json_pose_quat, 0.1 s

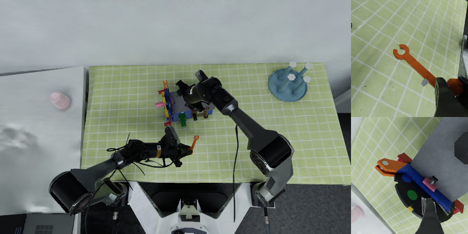R 355 13 192, 23 40 -89, -64 -62 -45, 41. L 157 -2 134, 9 -84 -54, -84 -35 42, 16. Camera -4 -1 999, 33 5 -94, 0 -100 -6
{"right": {"position": [0.355, 0.013, 0.192], "rotation": [0.237, -0.900, 0.365, -0.033], "gripper": 0.041}, "left": {"position": [0.157, -0.002, 0.134], "rotation": [0.403, 0.779, -0.400, 0.264], "gripper": 0.016}}

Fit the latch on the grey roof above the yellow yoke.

{"left": {"position": [0.154, 0.004, 0.141], "rotation": [0.428, 0.784, -0.375, 0.246], "gripper": 0.000}}
